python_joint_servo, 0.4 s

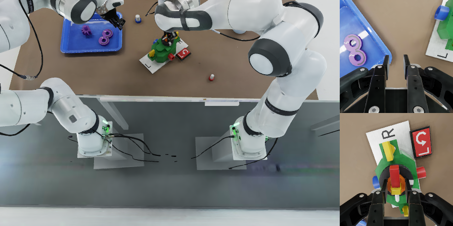R joints 66 11 -22 -113 6 125 104, 411 22 116, 0 3 -100, -88 -47 -1, 32. L joints -55 -35 28 -149 19 131 -3, 409 253 192, 21 -13 -97, -53 -85 0, 25. Camera -281 14 1001, 31 -1 -95, 1 -100 1
right.servo_j([1.147, 0.195, -0.383, -1.973, 0.105, 2.178, 1.814])
right.gripper.move(0.032)
left.servo_j([-0.954, -0.618, 0.481, -2.592, 0.333, 2.280, -0.059])
left.gripper.move(0.025)

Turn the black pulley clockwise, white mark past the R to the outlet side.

right.servo_j([1.167, 0.215, -0.400, -1.951, 0.092, 2.156, 1.835])
right.gripper.move(0.000)
